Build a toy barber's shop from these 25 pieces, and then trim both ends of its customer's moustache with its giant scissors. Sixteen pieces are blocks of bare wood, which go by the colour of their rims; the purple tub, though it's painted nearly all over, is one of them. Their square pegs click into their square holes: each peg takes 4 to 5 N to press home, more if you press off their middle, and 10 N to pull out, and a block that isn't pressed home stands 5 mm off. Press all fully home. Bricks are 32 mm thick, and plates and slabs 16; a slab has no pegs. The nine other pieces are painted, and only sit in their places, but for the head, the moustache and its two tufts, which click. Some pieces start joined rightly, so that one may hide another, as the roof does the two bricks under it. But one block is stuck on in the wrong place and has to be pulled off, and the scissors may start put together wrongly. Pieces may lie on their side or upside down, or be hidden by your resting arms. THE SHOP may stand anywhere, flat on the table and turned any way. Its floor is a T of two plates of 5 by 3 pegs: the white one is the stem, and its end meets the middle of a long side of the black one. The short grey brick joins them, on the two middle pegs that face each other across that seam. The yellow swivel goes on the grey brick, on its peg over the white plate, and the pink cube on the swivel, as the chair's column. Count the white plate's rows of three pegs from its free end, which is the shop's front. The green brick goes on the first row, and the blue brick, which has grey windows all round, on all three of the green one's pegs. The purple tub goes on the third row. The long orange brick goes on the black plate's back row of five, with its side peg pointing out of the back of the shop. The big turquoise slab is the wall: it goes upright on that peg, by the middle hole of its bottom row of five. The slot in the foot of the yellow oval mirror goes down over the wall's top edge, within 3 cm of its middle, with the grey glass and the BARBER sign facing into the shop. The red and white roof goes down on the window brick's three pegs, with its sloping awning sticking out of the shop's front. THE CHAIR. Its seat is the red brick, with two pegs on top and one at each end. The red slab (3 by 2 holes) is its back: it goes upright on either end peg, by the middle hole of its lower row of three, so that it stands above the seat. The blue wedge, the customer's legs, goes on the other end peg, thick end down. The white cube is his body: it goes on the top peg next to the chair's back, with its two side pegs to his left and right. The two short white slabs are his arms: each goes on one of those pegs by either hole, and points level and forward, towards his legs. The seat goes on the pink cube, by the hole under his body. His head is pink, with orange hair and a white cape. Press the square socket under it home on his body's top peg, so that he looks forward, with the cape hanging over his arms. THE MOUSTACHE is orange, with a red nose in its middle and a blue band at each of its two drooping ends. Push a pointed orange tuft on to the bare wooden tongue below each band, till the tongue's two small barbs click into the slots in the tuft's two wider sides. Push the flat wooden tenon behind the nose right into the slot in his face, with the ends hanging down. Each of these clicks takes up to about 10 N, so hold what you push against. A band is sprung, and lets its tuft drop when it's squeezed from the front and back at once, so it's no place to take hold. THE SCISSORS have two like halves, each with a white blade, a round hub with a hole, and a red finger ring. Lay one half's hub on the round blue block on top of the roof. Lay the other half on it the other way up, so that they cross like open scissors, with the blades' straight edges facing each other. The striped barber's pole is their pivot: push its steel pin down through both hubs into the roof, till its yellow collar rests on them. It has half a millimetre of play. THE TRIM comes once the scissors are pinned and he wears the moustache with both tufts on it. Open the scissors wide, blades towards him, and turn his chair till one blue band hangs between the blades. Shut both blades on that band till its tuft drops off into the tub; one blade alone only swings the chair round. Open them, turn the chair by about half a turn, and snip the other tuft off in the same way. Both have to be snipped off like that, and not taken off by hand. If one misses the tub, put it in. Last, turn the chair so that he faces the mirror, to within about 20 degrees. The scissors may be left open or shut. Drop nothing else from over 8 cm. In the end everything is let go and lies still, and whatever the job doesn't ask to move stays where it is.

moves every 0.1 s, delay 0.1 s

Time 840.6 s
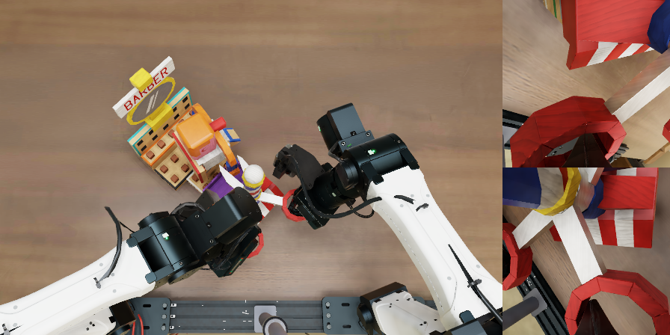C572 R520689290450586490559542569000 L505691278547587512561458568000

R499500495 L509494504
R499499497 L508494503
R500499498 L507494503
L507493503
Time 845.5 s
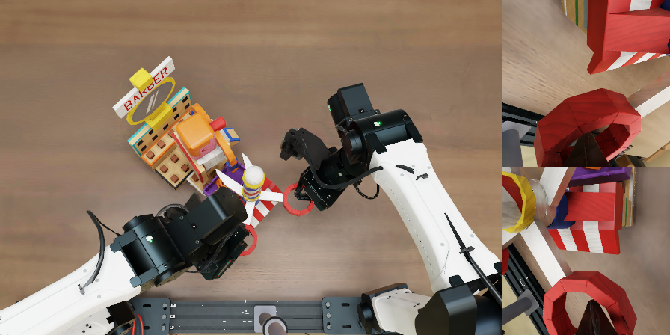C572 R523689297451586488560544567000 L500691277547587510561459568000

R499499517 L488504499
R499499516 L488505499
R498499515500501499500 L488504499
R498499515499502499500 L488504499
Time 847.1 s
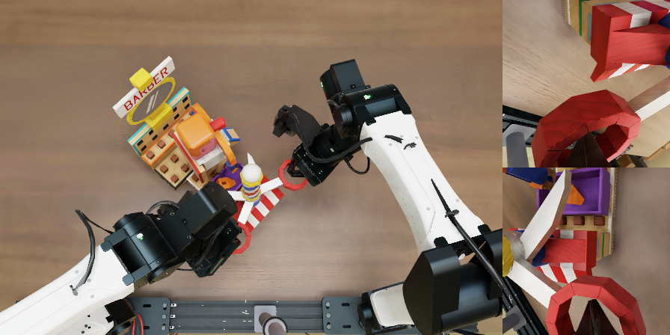C572 R521689307450586490559542569000 L497691278548587510561459568000

R507486496 L494489499
R507485498 L493486499
R508482501 L492483498
R509481502 L492481499
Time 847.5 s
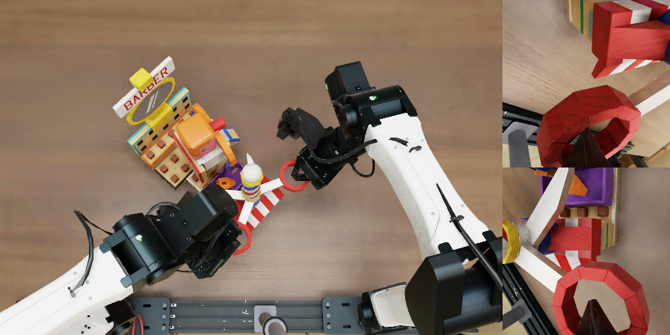C572 R522687306450586489560543567000 L497690277547588510561459568000

R509483502500500499500 L492480500
R509485501 L492481500
R508488501 L493483500
R506492500498499498500 L494485500
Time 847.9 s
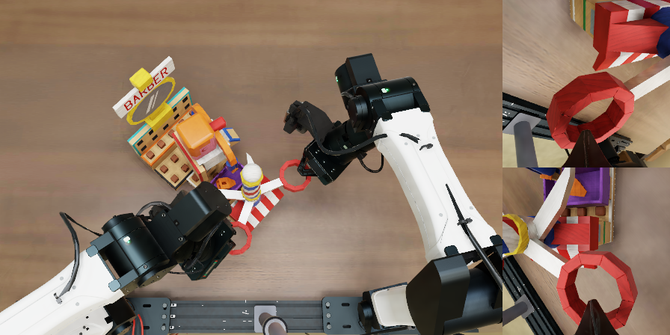C572 R525683307450586490560543567000 L494686276547588510561460568000

R504495500 L496488501
R503497500 L498490502
R501501501499500499500 L500493505
R500502503500500499500 L502495507503500498500
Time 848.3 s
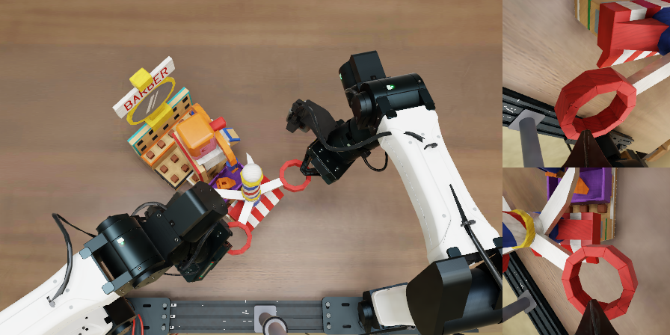C572 R525681306450586489560543567000 L493685276546588509561461568000

R498503505502500499500 L504498509503499498500
R498503505 L505498508503499499500
R498503504 L504499507503499499500
R500503503 L502500506
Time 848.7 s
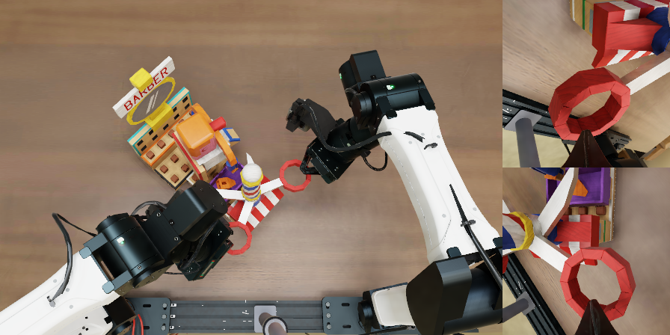C572 R525681307450586490560543568000 L494684276547588510561459568000

R500503502 L501499506
R500503502 L500500505
R500503501 L500500504
R500503501 L500500504
R500503501 L500500504
R500502501 L500500504
R500502501 L500500504
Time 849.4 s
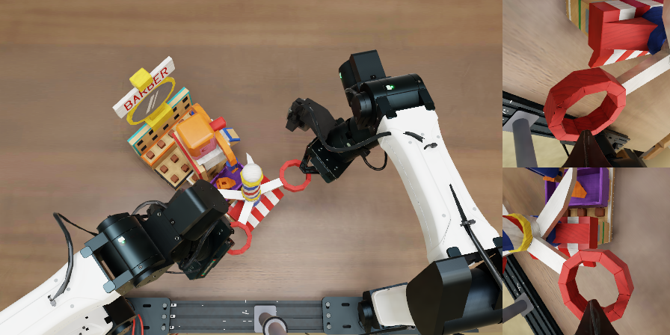C572 R525681307450586490559542568000 L494684277548587511561459568000

R500502501 L500501503
R500502501
R501502501
R500502501
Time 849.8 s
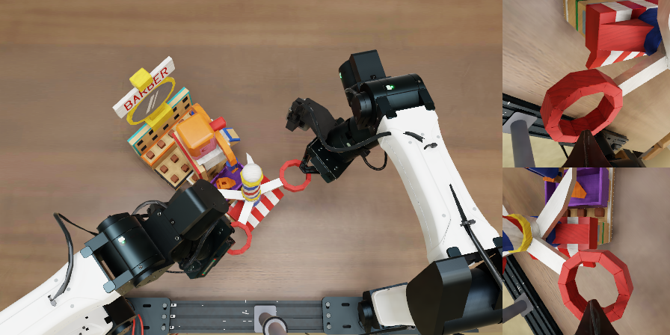C572 R525681307450586491560542568000 L495684277548587512560458568000

R505488499500502498500 L497487499499500502540
R510473496501503497500 L495473496498500503540
R516476500506505495500 L497457497498500503540
R521485503511506493500 L498450498499500502540
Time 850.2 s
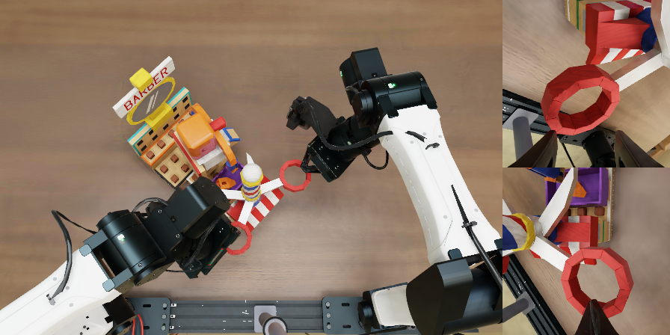C572 R526679307451587492561541568000 L495680277547588511561459568042

R523496503512507493500 L497459497498500502540
R524501504512507492500 L493463495498500504521
R525501506513507491500 L491462494498500505505
R525500508514508490500 L491458495499501504500
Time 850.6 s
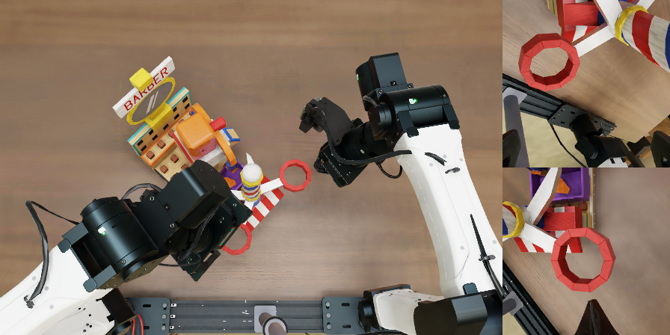C572 R532677307456590502567531568000 L496665279547587512560458568085

R528498508516508489500 L487460504503500507500
R529498509517509489500 L483464510506500510500
R527498510515508490500 L482473512506500511500
R528498510516508490500 L485483523511500512500
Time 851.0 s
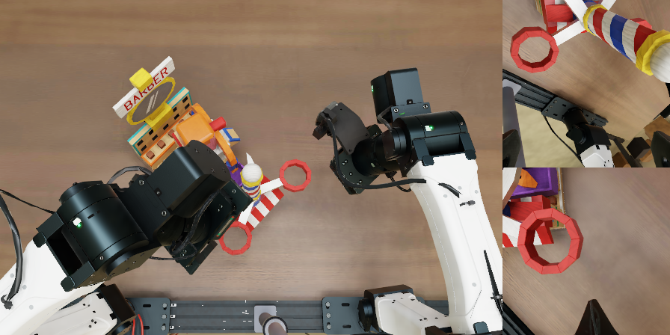C572 R539677307465592517573515566000 L495651281545588516561457566085

R529498511517508489500 L488491532515500512500
R526497510515507490500 L492495530514501510500
R528495511517508489500 L490496534516501513500
R531495513518509488500 L487494538518501515500
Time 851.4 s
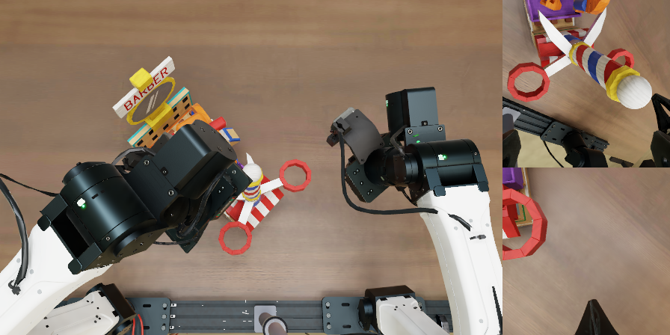C572 R545678307474592529578503563000 L493650288536590525565457562085

R533496511519510488500 L485492543519501518500
R533494512519509488500 L482492546519501520500
R530493513518508489500 L481492545519502521500
R528493514517507489500 L479492542518502522500
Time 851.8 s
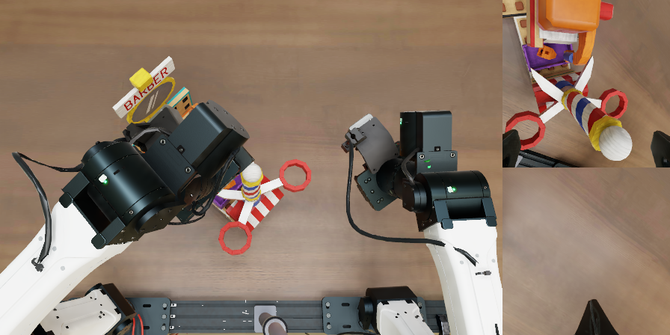C572 R553679307486589543582487555000 L490650299522590538572459556085

R523492514515506490500 L478491540517502523500
R520491513514505492500 L478489540516502524500
R515491512511503494500 L477495537512501526500
R511492511508502495500 L476500534508500528500
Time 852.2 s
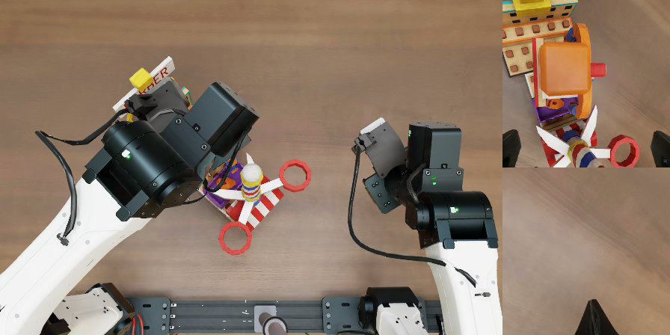C572 R560679308496584554584474548000 L485651312502586551582470549085

R507492510506501496500 L481510526502498524500
R505493509506501497500 L486516517498496519500
R505493508505501498500 L489514509497496513500
R504493507505501498500 L491512503496496509500
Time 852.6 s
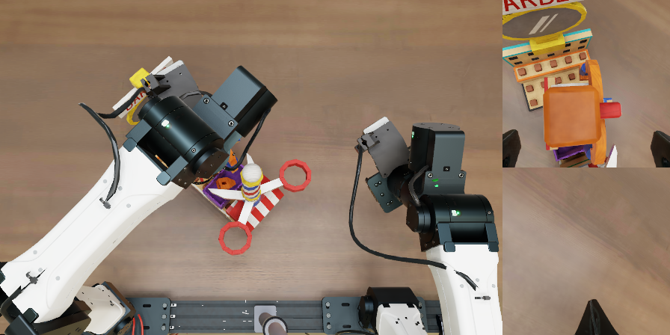C572 R561678309498583555584471547000 L482655319484584552586485549085

R504493507505501498500 L491510500495496507500
R504493507505501498500 L491510499495495506500
R504493507505501498500 L492510499495495506500
R504493507505501498500 L493505499497496504500
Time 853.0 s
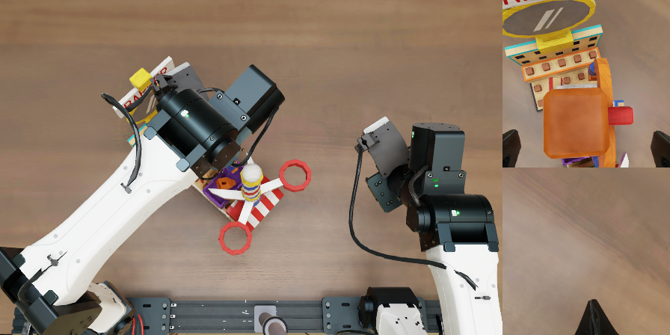C572 R561678309498583556584471547000 L482661320477585547585494552085

R504494507505501498500 L493503499498497503500
R503494506504501498500 L492503500498497503500
R502496504 L492505500498497503500
R502497502 L492508500497497504500
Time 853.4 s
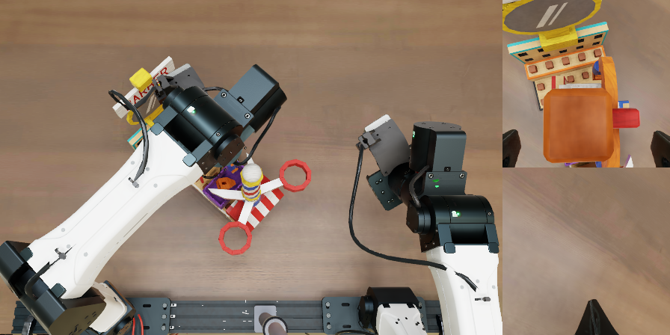C572 R562677310499582558584469545000 L481662320476586545584496553086

R502498502 L493508500497497504500
R502498502 L494507500497497504500
R501498502 L494504499498498503500
R501498502 L494502498498498503500
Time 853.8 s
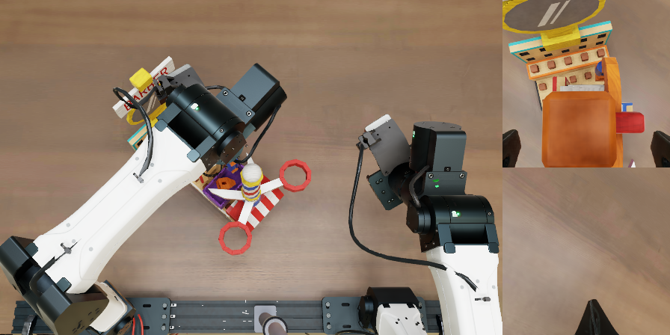C572 R562677310500582558584469545000 L481664321474586544584498555086

R501498502 L493501498499498503500
R501498502 L493501498499499503500
R501498502 L493501498499499503500
R501498502 L493501498499499503500
R501498501 L494500499
